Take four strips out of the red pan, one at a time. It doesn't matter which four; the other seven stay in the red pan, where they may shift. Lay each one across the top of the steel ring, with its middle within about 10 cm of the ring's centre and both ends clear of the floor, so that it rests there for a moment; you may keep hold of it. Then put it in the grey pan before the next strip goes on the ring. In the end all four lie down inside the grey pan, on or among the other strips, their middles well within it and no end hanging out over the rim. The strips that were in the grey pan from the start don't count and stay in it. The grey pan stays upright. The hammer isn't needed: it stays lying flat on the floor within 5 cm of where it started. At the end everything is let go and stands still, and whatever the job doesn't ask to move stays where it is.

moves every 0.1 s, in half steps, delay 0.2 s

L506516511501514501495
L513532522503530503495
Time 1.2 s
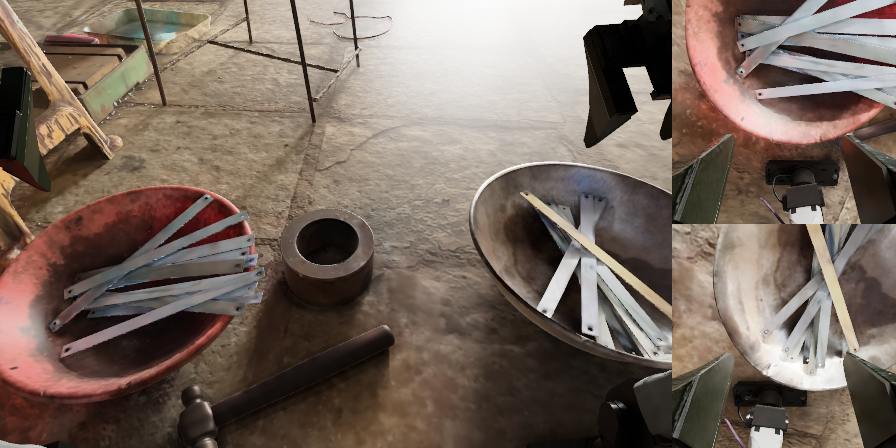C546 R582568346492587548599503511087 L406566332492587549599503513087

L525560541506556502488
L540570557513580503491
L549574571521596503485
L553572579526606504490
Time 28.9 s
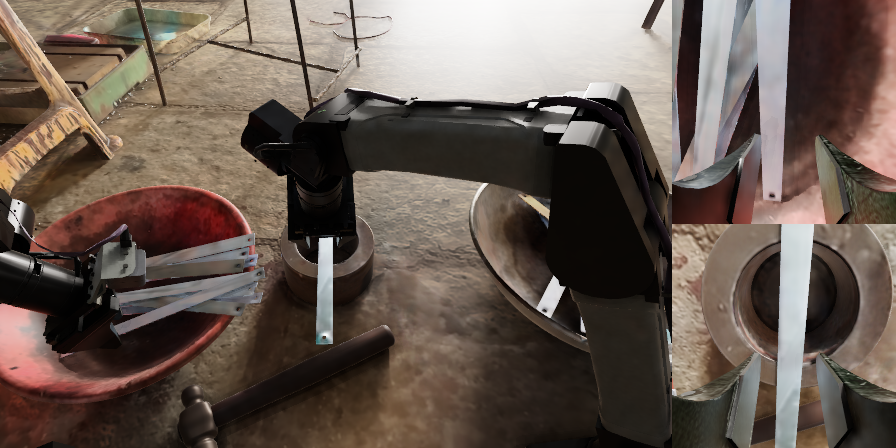C546 R490619352493587549600505505044 L418626321549584523534507406044

R501534520494504498500 L508516521493510499500
R505528515494504498500 L502506518497506500500
R503520511 L498502514
R502516510 L498502514
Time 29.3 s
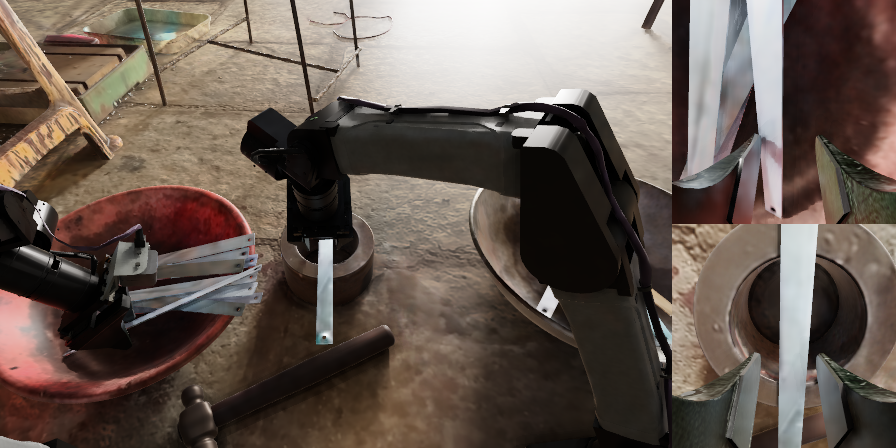C546 R489623354495588548600504503044 L420629322552584516529500404044

R503518508 L499502513
R505520507 L499502513
R503518505 L499500513
R501512501 L499500510
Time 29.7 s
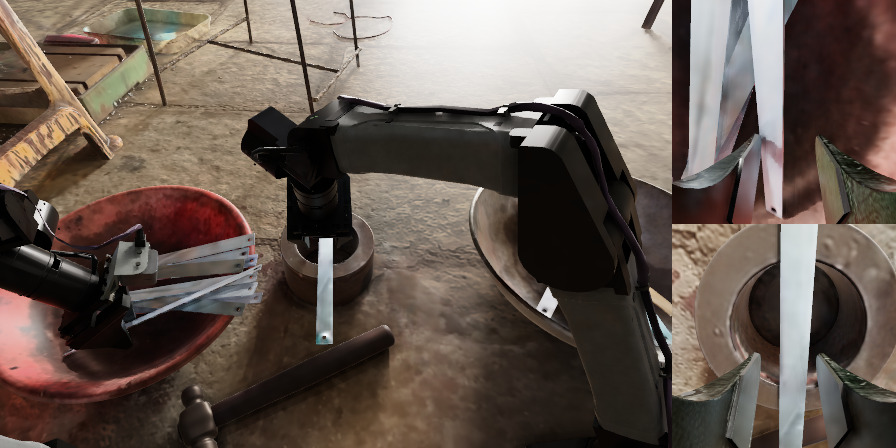C546 R490624355496588548600503502044 L420630323552584516529500404044

R497504500 L496498507
R494498498 L496498504
R496498499 L497498503
hold
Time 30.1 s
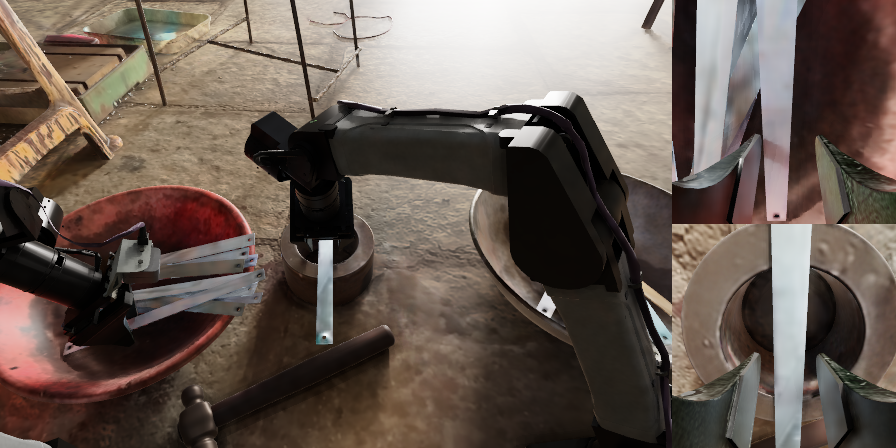C546 R490625356497588547600503502044 L420630324552584515528500404044

hold
hold
hold
R501502499501500499460 L497502500499500501460
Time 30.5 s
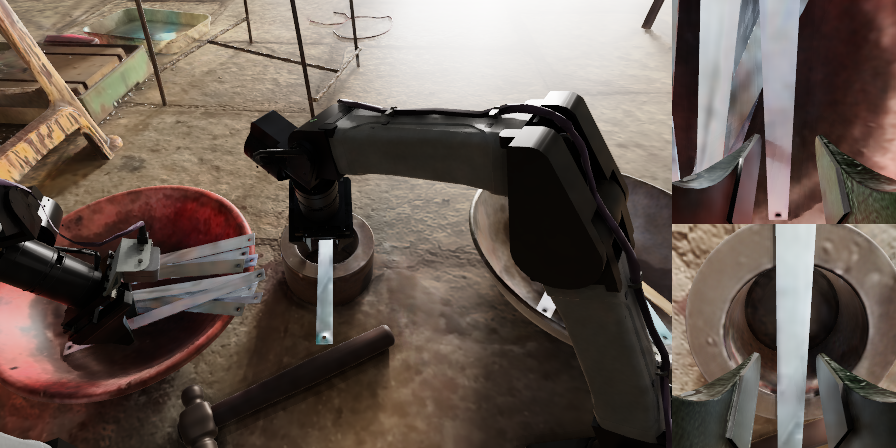C546 R490625356496588547600503502044 L420630324552584515528500404044

R501502499501500499460 L497504500499500501460
R501502499501500499473 L499504499499500501475
R500502500500500500478 L501504496497500500480
R500502500500500500477 L501504496497500500480
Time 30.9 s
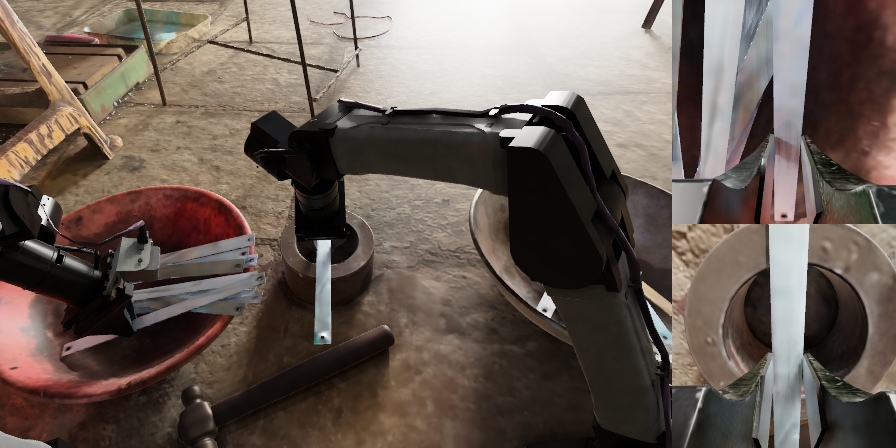C546 R490625356496588546600503502023 L420630325551584516527501404021

R500502500500500500477 L501504496497500500480
R500476500 L501484496
R500450500 L501464496
R511408502 L500436494496498507490
R526380501499500499490 L502416491494498513490
R583406497 L512406487490494520490
R638440492495500493490 L520402483489488525490
